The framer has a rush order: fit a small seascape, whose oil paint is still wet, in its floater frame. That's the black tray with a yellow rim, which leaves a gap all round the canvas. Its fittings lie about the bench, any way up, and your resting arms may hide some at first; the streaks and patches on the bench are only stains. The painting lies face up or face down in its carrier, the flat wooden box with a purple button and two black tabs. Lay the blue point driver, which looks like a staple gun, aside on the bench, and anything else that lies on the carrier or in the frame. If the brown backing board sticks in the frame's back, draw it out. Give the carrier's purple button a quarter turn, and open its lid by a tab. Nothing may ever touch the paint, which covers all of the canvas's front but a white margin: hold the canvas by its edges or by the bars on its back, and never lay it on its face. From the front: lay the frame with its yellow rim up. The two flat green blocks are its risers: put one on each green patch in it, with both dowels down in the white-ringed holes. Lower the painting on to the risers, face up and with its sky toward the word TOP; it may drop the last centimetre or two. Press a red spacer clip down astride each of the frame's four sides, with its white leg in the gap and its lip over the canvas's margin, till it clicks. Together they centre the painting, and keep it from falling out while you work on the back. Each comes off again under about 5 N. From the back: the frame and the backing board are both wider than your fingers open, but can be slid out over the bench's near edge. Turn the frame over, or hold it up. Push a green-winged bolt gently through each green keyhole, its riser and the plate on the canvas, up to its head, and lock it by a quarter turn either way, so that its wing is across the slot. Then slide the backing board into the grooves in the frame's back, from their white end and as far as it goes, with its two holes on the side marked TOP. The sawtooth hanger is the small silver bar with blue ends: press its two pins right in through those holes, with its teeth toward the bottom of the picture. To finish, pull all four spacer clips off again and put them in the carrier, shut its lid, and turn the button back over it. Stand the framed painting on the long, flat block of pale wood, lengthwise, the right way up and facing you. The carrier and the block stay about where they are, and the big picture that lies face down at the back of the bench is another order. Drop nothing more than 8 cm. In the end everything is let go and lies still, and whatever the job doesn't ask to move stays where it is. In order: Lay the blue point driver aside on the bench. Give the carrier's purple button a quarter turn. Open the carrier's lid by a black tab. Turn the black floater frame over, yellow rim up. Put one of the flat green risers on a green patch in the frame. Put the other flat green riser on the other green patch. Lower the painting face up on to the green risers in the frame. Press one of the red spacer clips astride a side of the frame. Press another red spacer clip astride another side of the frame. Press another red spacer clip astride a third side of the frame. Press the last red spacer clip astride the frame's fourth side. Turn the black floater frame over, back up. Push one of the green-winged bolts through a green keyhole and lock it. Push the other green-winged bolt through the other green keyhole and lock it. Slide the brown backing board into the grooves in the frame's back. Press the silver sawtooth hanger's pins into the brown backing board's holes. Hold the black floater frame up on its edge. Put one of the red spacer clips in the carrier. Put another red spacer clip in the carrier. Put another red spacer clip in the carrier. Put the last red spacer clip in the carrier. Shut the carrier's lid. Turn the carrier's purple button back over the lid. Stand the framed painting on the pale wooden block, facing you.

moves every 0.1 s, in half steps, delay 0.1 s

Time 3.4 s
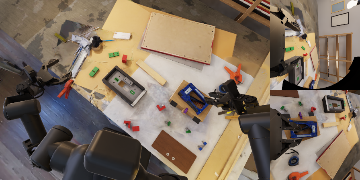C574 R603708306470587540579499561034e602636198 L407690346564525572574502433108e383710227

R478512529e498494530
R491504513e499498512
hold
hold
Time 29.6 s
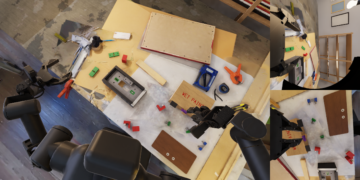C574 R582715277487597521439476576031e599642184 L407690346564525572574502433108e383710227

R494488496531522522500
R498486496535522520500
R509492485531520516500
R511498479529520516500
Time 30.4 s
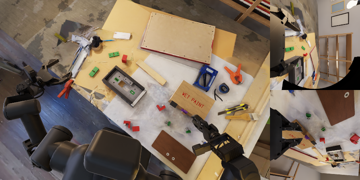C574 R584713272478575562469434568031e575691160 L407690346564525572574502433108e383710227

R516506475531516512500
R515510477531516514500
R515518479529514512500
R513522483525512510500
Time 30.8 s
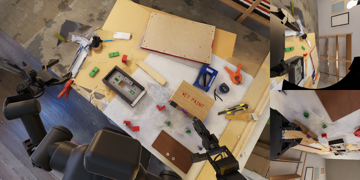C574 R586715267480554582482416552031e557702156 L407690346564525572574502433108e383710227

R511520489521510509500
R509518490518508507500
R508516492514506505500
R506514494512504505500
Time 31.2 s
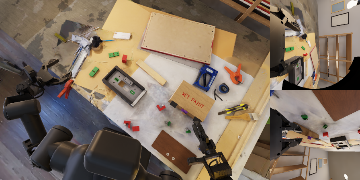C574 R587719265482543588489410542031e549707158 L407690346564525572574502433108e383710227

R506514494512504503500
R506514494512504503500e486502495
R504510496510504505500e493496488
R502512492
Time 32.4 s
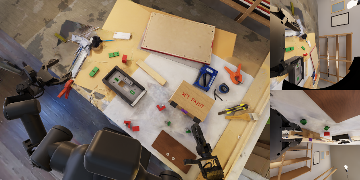C574 R589724264486528595495404527031e543708158 L407690346564525572574502433108e383710227

R496512494502500500500
R498510496504500502500
R500508496
R502506496504502502500e505486480
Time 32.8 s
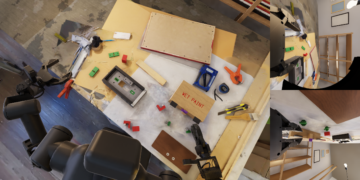C574 R589726263486524596496403524031e544707155 L407690346564525572574502433108e383710227

R502506496506502502500e506482474
R496514494
R498508498502500502500
hold
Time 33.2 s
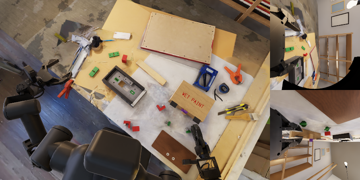C574 R589727263487521597497402521031e544705153 L407690346564525572574502433108e383710227

Re503492490
Re503492488
R498504498
hold
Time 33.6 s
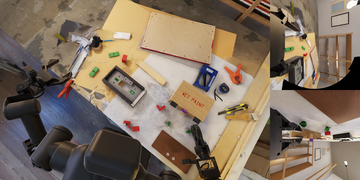C574 R589727263487521597497402520031e545705153 L407690346564525572574502433108e383710227

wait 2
R508502508
R515502517
R519498523
R519498523e532492506
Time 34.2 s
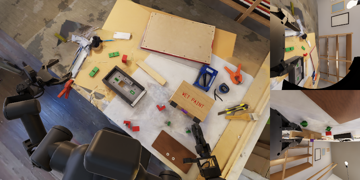C574 R592728266486521597497402521031e548704153 L407690346564525572574502433108e383710227

R519498523e534492506
R509500513
R507470512494498504500
R511440515490498507500
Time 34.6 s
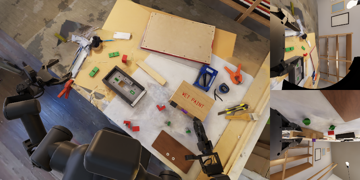C574 R595725269486522596499403523031e553702153 L407690346564525572574502433108e383710227

R509428515488498507500
R507430514485498509500
R511430521485498509500
R515430525487498509500
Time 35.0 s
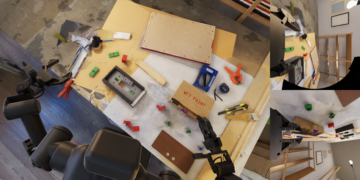C574 R597712272484530594506405531031e561695151 L407690346564525572574502433108e383710227

R520434529487498509500
R524436534486500507500
R528440540486500507500
R529442544488498507500e569444526
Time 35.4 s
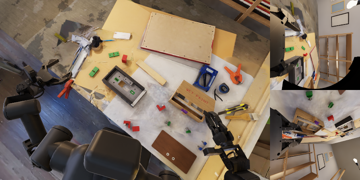C574 R602699278481539590513410541031e573686152 L407690346564525572574502433108e383710227

R535446548488498507500e570440534
R537454550487500509500
R530470538492500508500
R520482527494500504500
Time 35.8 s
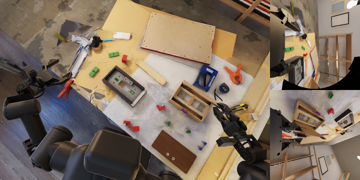C574 R609689289477545586519415549031e586675159 L407690346564525572574502433108e383710227

R517488521494500504500
R515488521494500504500
R517488523
R513490517498500502500
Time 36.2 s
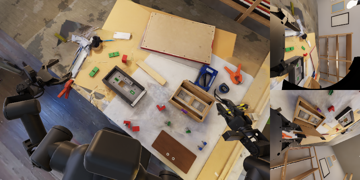C574 R612687292477548585521418553031e591670163 L407690346564525572574502433108e383710227

R513492517496500504500
R515492519494500504500
R517492523494500504500
R519492523496500504500
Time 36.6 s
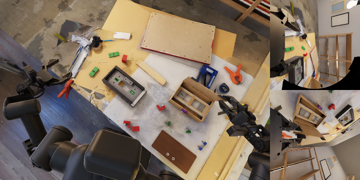C574 R615685297475551583523420556031e595664168 L407690346564525572574502433108e383710227

R519492523496500504500
R513494515
R513496517496500502500
R515498521496500504500
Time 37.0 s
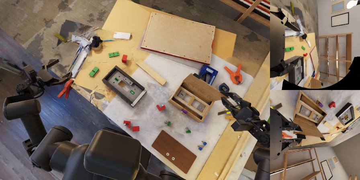C574 R618685300474552581525422558031e598657173 L407690346564525572574502433108e383710227

R517498523494500504500
R519500521494500504500
R519500521494500502500
R513506515494500502500
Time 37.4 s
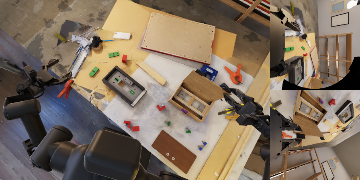C574 R622683306472554580528425560031e601646181 L407690346564525572574502433108e383710227

R513508515494500502500
R515508517494500504500
R517508519492500504500
R517510517492500502500
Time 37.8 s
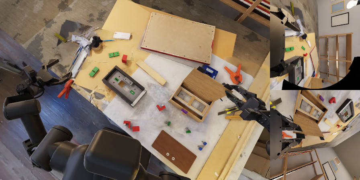C574 R624683309471556578529428563031e602637189 L407690346564525572574502433108e383710227

R513508513
R506464508
R502420504
R500428506
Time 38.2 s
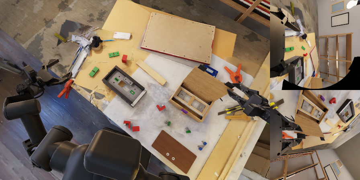C574 R626678311471559575529431566031e602634193 L407690346564525572574502433108e383710227

R500468506
hold
hold
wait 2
L500500500500500500460
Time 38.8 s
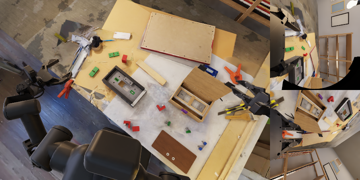C574 R626674311471558576529429564031e602633193 L407690346564525572574502433108e383710227

L500500500500500500460
L500500500500500500460
L500500500500500500460
L500500500500500500467
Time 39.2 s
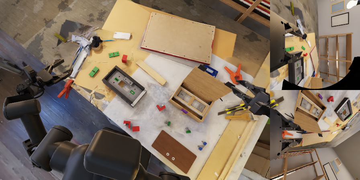C574 R626674311471558576529429564031e602633193 L407690346564525572574502433066e383710227

L500500500500500500477
L500500500500500500489
hold
hold
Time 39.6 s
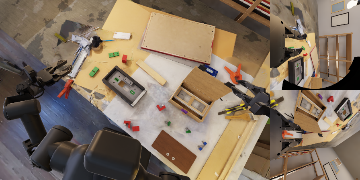C574 R626674311471558576529429564031e602633193 L407690346564525572574502433039e383710227

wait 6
Le496498500
L498498500500502506500e486492501
L496498502497504512500e472482506
L494496502497506518500e457472509
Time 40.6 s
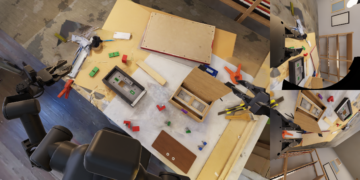C574 R626674311471558576529429564031e602633193 L407690346564528571573505432039e380707228

L494496502497508522500e447460511
L498496502494512528500e437450514
L500496504494514532500e433438522
L506494504494516536500e430428526
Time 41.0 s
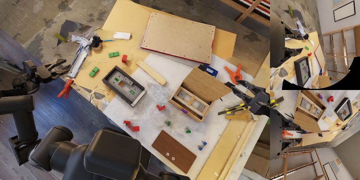C574 R626674311471558576529429564031e602633193 L407688346563542565565516426039e368698232

L512496505494518538500e432416534
L522496505494520540500e435408542
L530500506491522542500e445400553
L540504502491526542500e454394563
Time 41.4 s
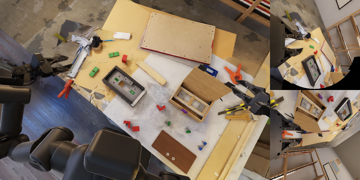C574 R626674311471558576529429564031e602633193 L411687348557562554548528417039e356679241

L550508501491528542500e468390572
L560516500489530543500e481388583
L570522494489532543500e498390592
L579528487489534541500e516398595
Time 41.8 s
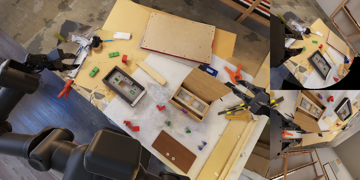C574 R626674311471558576529429564031e602633193 L423690347544581538519533408039e352658257

L583536481490536539500e532408598
L588544475490538537500e546418599
L590552463488538535500e560430598
L589556457488536533500e570440594
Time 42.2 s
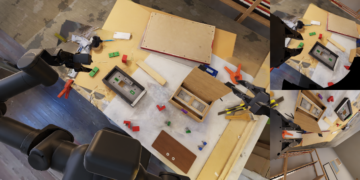C574 R626674311471558576529429564031e602633193 L439696343531592524489528405039e358641275

L585558451488536529500e579454587
L582558443488536525500e583466579
L576556438489534523500e586476571
L570554438491532521500e586486563
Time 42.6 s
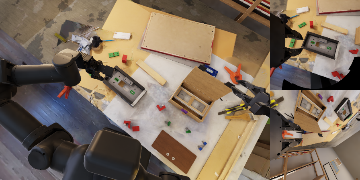C574 R626674311471558576529429564031e602633193 L458709331513599509457514411039e376632294

L562550438491528519500e583494553
L554544439491526515500e576498543
L543538447491522511500e564502532
L533530456493518510500e551504523
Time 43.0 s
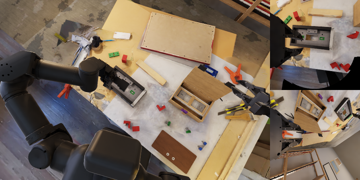C574 R626674311471558576529429564031e602633193 L469718319503600502440503420039e391630303

L524522465496512506500e539504516
L515512481498506504500e523502509
L506504492e510502505
hold
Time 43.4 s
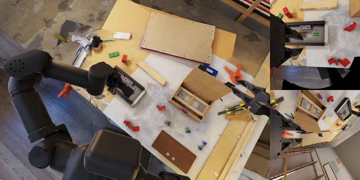C574 R626674311471558576529429564031e602633193 L473721315500600500436499423039e397631306

hold
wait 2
L502518500
L502534500
L500528498
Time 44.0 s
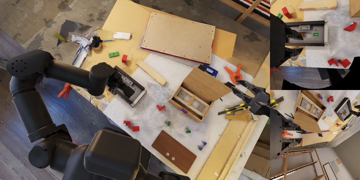C574 R626674311471558576529429564031e602633193 L473724315500600500435500424039e398632306

L498522500
L500522502
L498524498
L500520498
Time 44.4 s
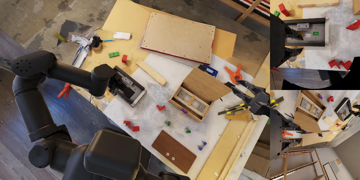C574 R626674311471558576529429564031e602633193 L473728315500600500436500423039e399635307

L500516498
L500512498
L500512500
L500512500
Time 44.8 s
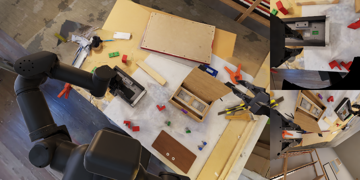C574 R626674311471558576529429564031e602633193 L473731315500600500436500423039e400636307

L498512500
L498508500
L500504500500502500461
L500502500500502500461
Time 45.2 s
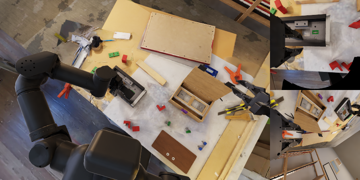C574 R626674311471558576529429564031e602633193 L473732315500600500435500424028e400637308

L500502500500500500473
L500500500500500500483
L500500500500500500483
L500500500500500500483
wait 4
L500474500
L500448500
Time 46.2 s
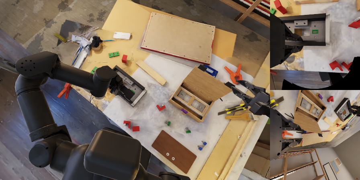C574 R626674311471558576529429564031e602633193 L473731314499600499435498424018e399635307

L504420504
L502406506
L504398508
L504398506
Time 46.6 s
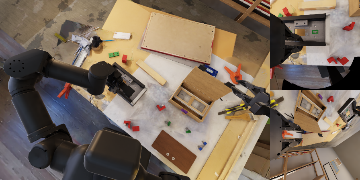C574 R626674311471558576529429564031e602633193 L473714314498600498435498424018e397627305

L504400506
L504400506
L504438508
L504478506
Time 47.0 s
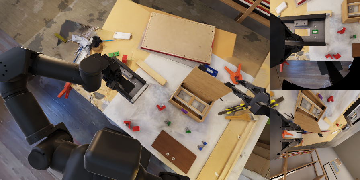C574 R626674311471558576529429564031e602633193 L473697315499600499435499424018e395620302

hold
hold
L504502494496500498490e496506502
L514516473483502491490e492524506
L527530446465506484490e483546509
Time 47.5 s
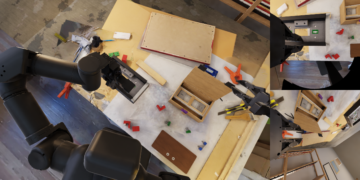C574 R626674311471558576529429564031e602633193 L475698312502600494434497425018e394623302

L537532424449506477490e479564511
L547522415440504468490e473578508
L553502417436500460490e468584502
L554482431437496454490e464584494
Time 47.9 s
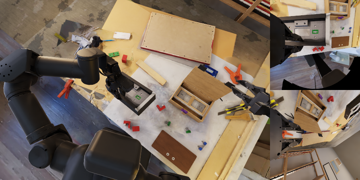C574 R626674311471558576529429564031e602633193 L484701294522586454428482433018e389635303

L549464455441490452490e465580488
L541454480447486455490e465570482
L530454502458484461490e469556480
L517464513470484470490e475540482
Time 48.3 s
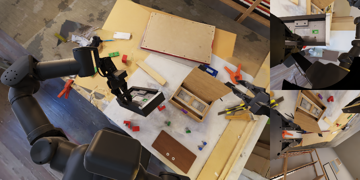C574 R626674311471558576529429564031e602633193 L493693287547555431427480435018e384648301

L509476513481488481490e483524487
L502492508492494494490e492510494
L500496502
hold
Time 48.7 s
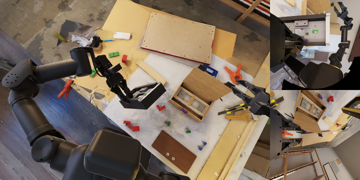C574 R626674311471558576529429564031e602633193 L495689289557541429429480432018e380653298

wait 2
L508492496496496494490e496502498
L529476492483484481490e487508489
L548458495466468468490e477514481
L553446521454452465490e469518474
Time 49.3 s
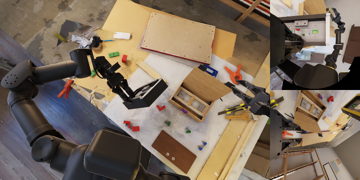C574 R626674311471558576529429564031e602633193 L502683289571523434436481425018e378654296

L543450557450442471490e468516472
L526464576455444479490e471512474
L509486557471462488490e481508483
L499498520488486495490e492504492
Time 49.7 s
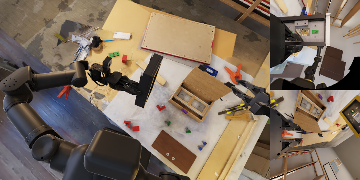C574 R626674311471558576529429564031e602633193 L508674301592494461461466414018e373656292

hold
hold
hold
hold
R500500500500500502512
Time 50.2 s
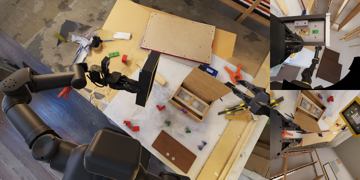C574 R626674311471558576529429564031e602633193 L508674302593492464464464414018e372657291

R500500500500500502512
R500500500500500500509
hold
hold
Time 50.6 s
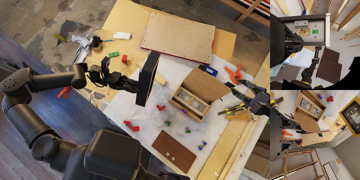C574 R626674311471557576530430564041e602633193 L508674302593492464464464414018e372657291

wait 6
R488504501500498504500e500500502
R451514507499492512500e502502506
R403530512496484526500e502508508
R357542513492480540500e503512512
